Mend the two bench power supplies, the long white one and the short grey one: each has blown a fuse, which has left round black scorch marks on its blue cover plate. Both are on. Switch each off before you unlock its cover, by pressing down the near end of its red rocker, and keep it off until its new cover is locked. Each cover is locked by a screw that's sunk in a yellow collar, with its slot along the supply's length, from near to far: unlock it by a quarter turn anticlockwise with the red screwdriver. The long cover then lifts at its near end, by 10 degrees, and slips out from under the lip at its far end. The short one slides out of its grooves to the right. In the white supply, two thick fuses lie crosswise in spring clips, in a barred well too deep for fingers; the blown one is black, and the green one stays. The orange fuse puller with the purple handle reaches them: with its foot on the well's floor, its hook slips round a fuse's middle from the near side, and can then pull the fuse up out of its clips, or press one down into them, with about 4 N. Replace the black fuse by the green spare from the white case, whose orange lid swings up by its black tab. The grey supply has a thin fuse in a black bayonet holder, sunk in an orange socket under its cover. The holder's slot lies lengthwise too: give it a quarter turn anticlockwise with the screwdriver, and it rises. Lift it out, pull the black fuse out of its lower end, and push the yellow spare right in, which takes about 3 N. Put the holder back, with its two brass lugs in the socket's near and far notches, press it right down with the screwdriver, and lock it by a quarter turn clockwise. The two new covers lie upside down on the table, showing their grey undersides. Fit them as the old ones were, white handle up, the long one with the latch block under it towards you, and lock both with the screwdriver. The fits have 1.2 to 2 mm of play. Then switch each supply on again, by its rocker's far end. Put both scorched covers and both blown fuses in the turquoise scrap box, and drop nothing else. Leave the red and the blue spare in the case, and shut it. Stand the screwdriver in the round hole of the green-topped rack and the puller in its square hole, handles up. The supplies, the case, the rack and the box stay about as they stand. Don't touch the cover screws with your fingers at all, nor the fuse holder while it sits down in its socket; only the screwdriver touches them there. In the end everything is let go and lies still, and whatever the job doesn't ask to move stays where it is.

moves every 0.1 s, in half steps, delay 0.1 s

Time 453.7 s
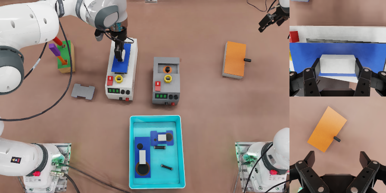C571 R636696397500600500593500538087e638596281 L467727382498597477506523597064e396616312

L500512514
L499512518504500500490
L501512524
L501512528
L501512528
L501512530504500500490
L501512530
L501510530
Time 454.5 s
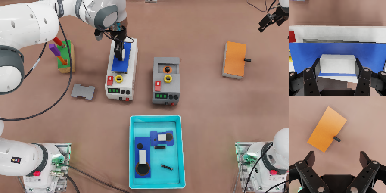C571 R636696397500600500593500538087e638596281 L467728384499598478506521597064e396617312

L501510526
L501510524
L501510522
L501510522
L501510522
L501508520
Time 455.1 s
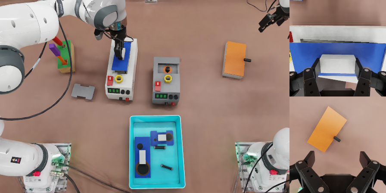C571 R636696397500600500593500538087e638596281 L467728385500598479506521598064e396617313

L502508514
L502508512
L502508512
L502508512
L502510512504500502490
L500510512506500502490
L500514510512500502490
L500516508516500500490
L500520508520500501490
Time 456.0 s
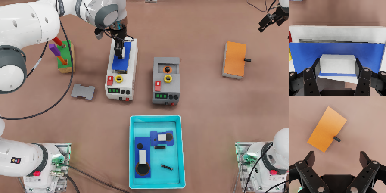C571 R636696397500600500593500538087e638596281 L467728385499598479506521598065e396617313

L500522506524500501490
L500520506524500501490
L500518504524498501490
L498516504524498499490
L498516504522498499490
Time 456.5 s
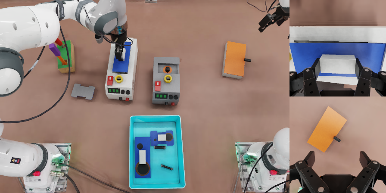C571 R636696397500600500593500538087e638596281 L467731385499599487507513599065e396615310

L498514504522498499490
L498512504520498501490
L498512504520498501490
L498512504520498501490
L498510502518498501490
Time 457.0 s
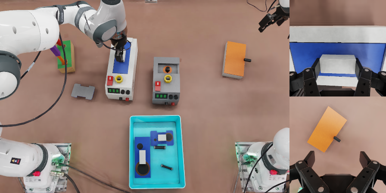C571 R636696397500600500593500538087e638596281 L467733385500600495507505600065e396612308

L498510502518498501490
L498510502514498500490
L498510502512498500490
L498508502512498500490
L498508502510498500490
